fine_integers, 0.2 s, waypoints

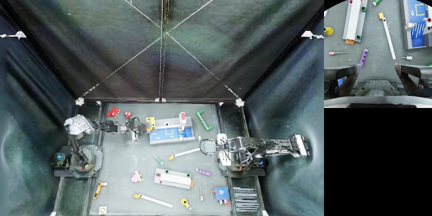R -1 -271 254, 2 29 -96, 100 0 2, 62. L 191 81 72, 10 -95 -30, 99 11 -1, 19. Camera -204 28 1219, 43 -3 -90, -1 -100 3
-109,-27135,25390,-20657,-20740,-3289,6160,19082,8110,7205,13317,14996,-9942,1942

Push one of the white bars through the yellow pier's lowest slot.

-101,-27152,25388,-20685,-20710,-3290,6160,19124,7329,7223,13330,14967,-9956,0
